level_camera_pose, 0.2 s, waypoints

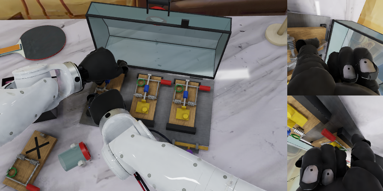R -126 662 310, -13 98 16, 5 16 -98, 46, tips -64 -103 192, -53 -160 205, -50 -116 104, -25 -109 113, -14 -107 107. L -123 640 442, 12 89 44, 76 -37 53, 44, tips -29 110 212, -14 156 214, -23 116 122, -2 109 119, 11 106 111. Camera 698, -3 88 48, 100 4 0
R469666327487598516505516402046t500500500i500500500m500500500r500500500l500500500 L469660361512589544576463553044t500500500i500500500m500500500r500500500l500500500

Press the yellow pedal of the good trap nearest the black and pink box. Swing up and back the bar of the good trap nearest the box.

R469668326488598514505514401049 L473652355514589543577463552043t499500500
